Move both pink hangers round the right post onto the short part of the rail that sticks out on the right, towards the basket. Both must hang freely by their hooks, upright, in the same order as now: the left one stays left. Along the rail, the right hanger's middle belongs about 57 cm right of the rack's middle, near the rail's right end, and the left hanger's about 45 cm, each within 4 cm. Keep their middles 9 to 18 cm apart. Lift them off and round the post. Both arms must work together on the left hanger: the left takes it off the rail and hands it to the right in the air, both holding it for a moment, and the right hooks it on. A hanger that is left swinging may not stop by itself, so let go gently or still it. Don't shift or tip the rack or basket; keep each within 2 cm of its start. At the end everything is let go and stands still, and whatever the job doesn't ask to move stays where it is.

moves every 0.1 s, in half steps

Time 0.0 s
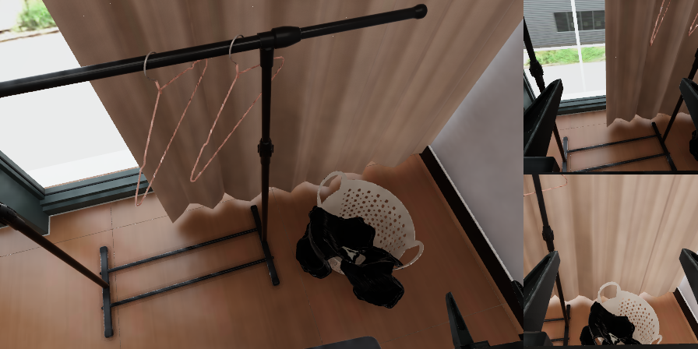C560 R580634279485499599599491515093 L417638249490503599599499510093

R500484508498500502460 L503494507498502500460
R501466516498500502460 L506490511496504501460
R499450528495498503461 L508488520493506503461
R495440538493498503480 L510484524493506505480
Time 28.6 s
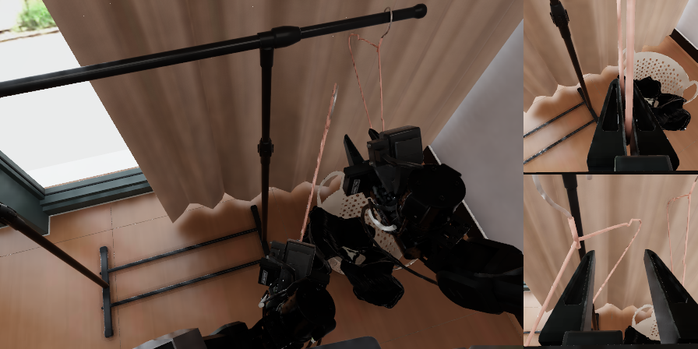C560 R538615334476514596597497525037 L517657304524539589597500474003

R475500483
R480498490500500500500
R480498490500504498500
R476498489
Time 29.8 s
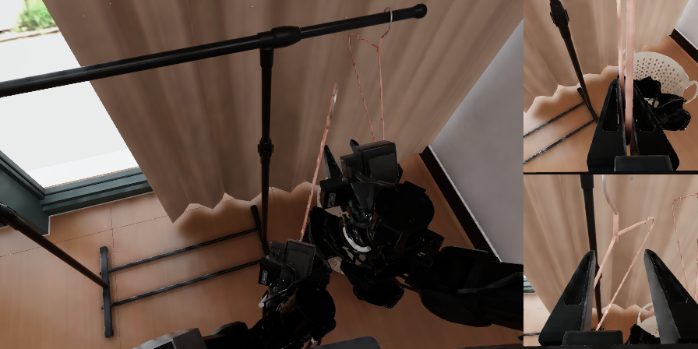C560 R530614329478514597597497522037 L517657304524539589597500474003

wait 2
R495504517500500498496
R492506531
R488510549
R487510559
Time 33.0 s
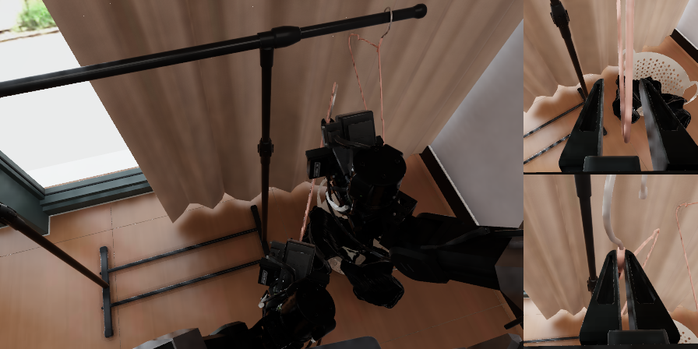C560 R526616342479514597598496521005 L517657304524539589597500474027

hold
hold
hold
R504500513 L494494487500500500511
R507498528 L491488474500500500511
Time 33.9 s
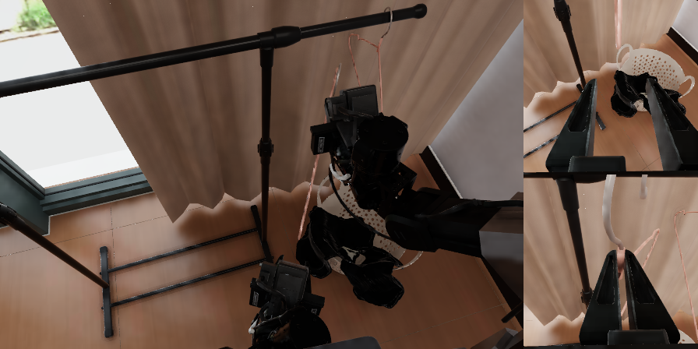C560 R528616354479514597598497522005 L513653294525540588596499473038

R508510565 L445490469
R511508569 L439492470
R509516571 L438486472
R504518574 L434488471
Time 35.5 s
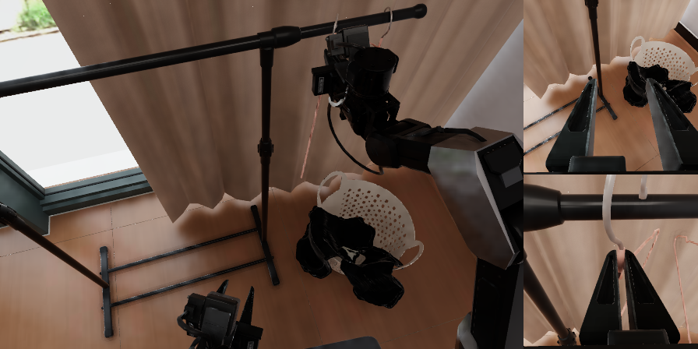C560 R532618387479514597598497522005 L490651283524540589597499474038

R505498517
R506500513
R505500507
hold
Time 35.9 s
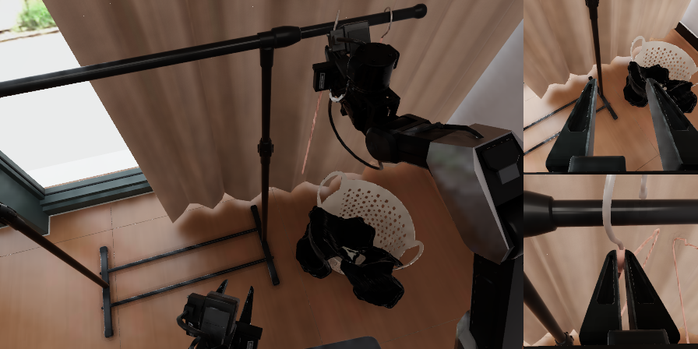C560 R532618389479514597598497521005 L490651283524540589597499474038

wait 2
R505504515
R510508533
R517520540500502500496
R515528540
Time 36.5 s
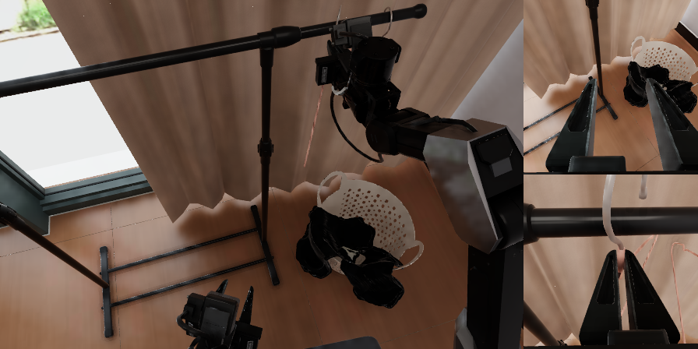C560 R534620394479514597598497521005 L490651283524540589597499474038

R510534534
R506532530
R505522517
R504520513
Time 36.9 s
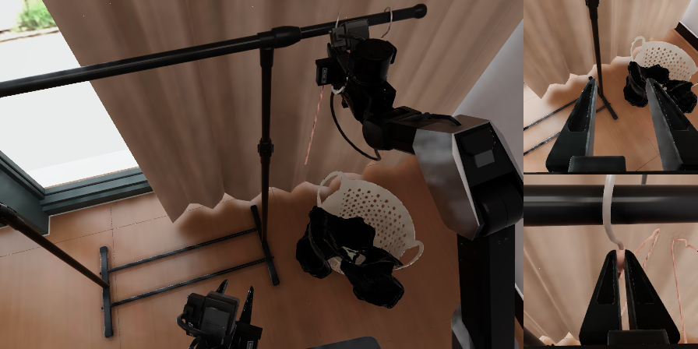C560 R536626399480515597598497521005 L490651283524540589597499474038

R502518511
R504516511
R502512509
R501512504
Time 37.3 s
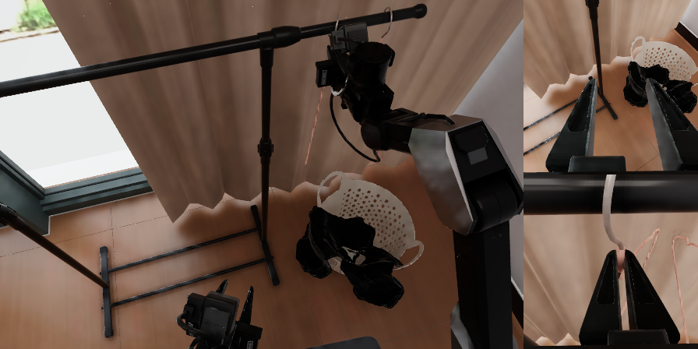C560 R536628401480515597598497521005 L490651283524540589597499474038

R500512502
R502516502
R502520500
R502514500
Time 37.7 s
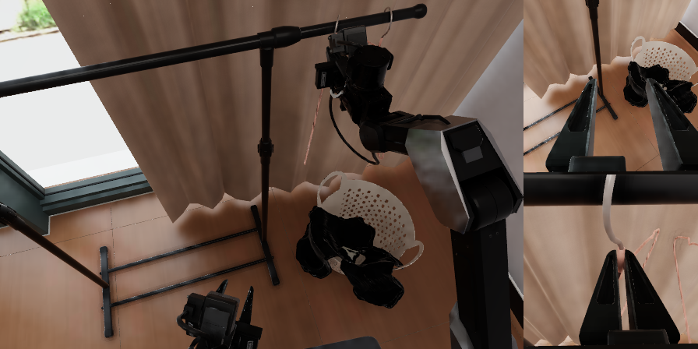C560 R536630401480514597598497521005 L490651283524540589597499474038

R502512500
R500504500
hold
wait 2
R502502500500502500524
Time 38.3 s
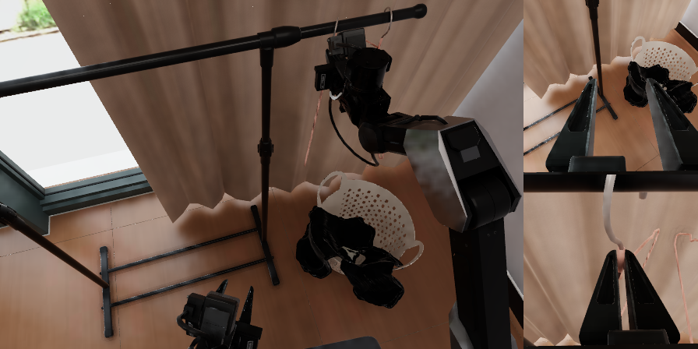C560 R536631401480514597598497521008 L490651283524540589597499474038

R500502500500500500524
R500502498500500500517
hold
hold
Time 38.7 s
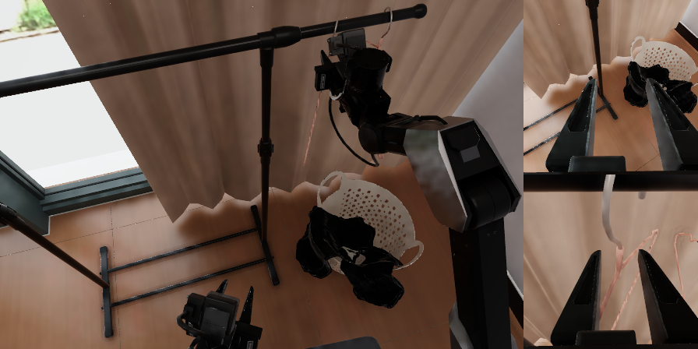C560 R536631401480514597598497521028 L490651283524540589597499474038

hold
hold
R503498482
R507494463
R511488443
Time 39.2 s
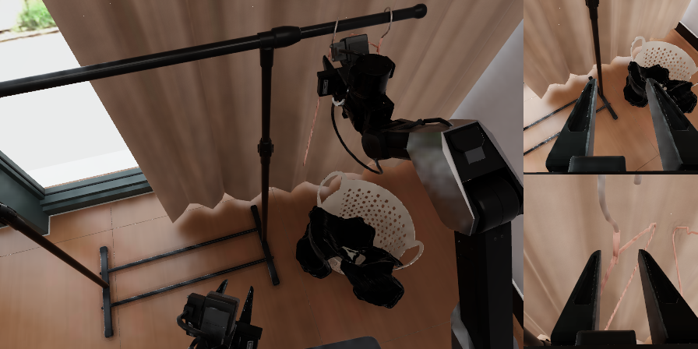C560 R538632397480515597598497521028 L490651283524540589597499474038

R514482438
R509482443
R506484456
R505488464
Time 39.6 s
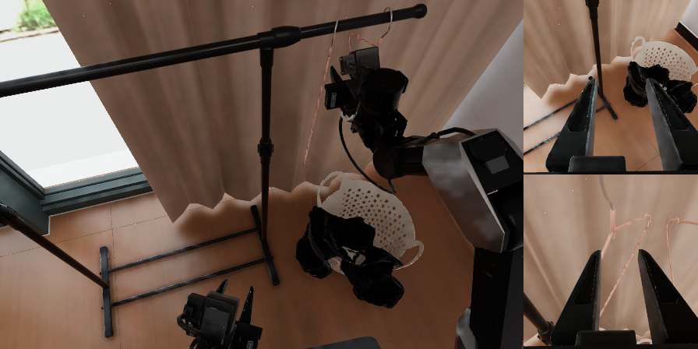C560 R540630387480514597598497521028 L490651283524540589597499474038

R504492468
R503494474
R502494478
R500494482
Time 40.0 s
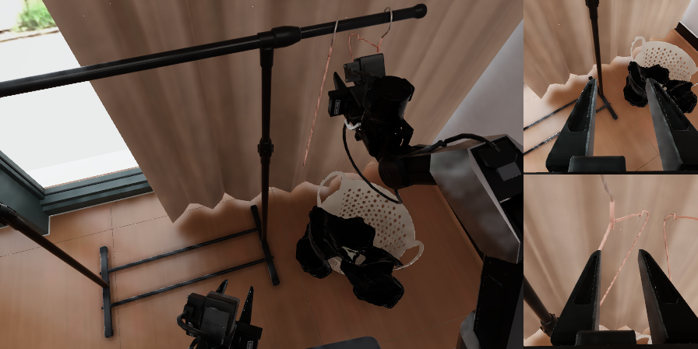C560 R541629383480514597598497521028 L490651283524540589597499474038

R499494484
R501494484
R501496484
R500496488
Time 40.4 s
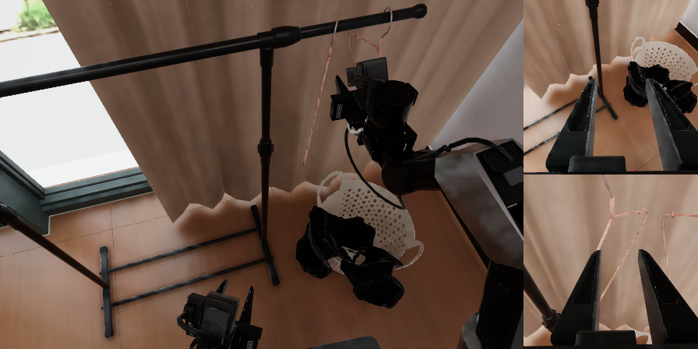C560 R541629380480514597598497521028 L490651283524540589597499474038

R499498494
hold
hold
hold
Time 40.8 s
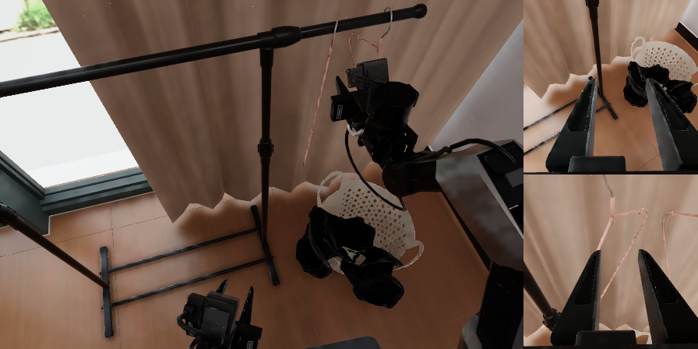C560 R541628380480514597598497521028 L490651283524540589597499474038

hold
hold
hold
hold
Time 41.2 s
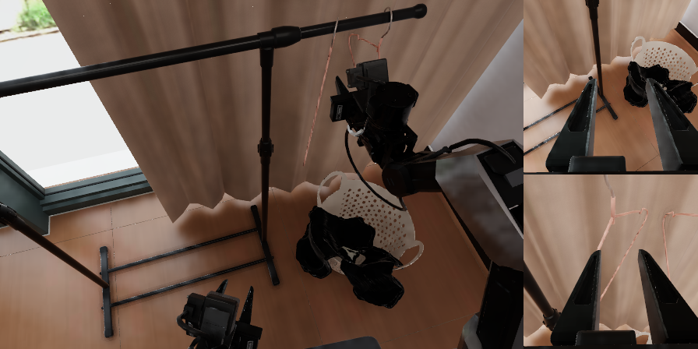C560 R541628379480514597598497521028 L490651283524540589597499474038

hold
hold
hold
hold
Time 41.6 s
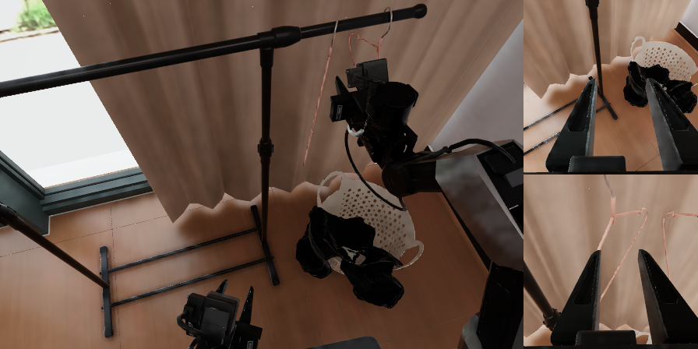C560 R541628379480514597598497521028 L490651283524540589597499474038

hold
hold
hold
hold
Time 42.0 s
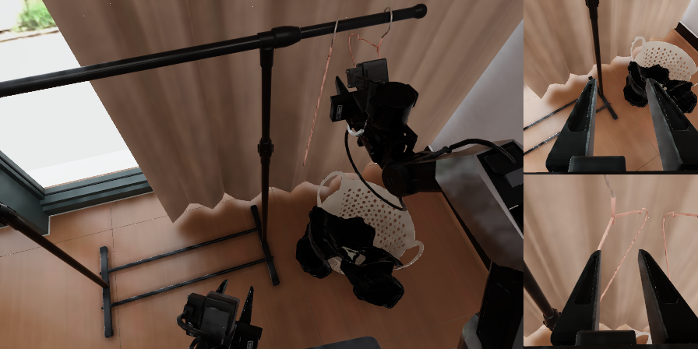C560 R541628379480514597598497521028 L490651283524540589597499474038

done
